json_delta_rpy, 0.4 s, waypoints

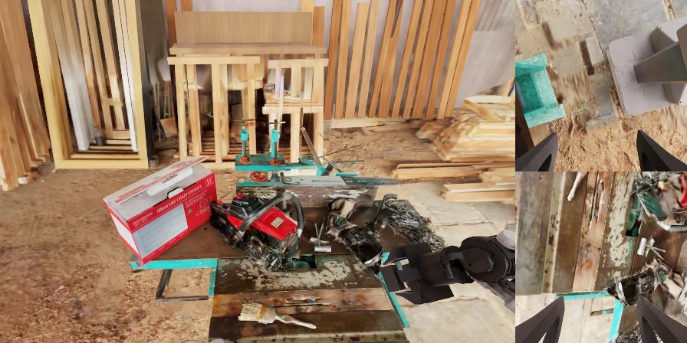R 493 -238 310, 40 29 -87, 87 19 46, 59. L 305 41 100, -11 -40 -91, -96 27 0, 63. Base. Head 0 33. Camera 152 63 816, 83 1 -55, 1 -100 0

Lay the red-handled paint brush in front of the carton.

{"right": {"position": {"x": 0.1, "y": -0.1, "z": 0.1}, "grip": 0.67}, "left": {"position": {"x": 0.1, "y": 0.1, "z": 0.0}, "rotation": {"roll": 0.0, "pitch": -0.1, "yaw": 0.1}, "grip": 0.71}, "base": {"forward": 20.7, "left": 0.6, "turn_left": 0.2}}
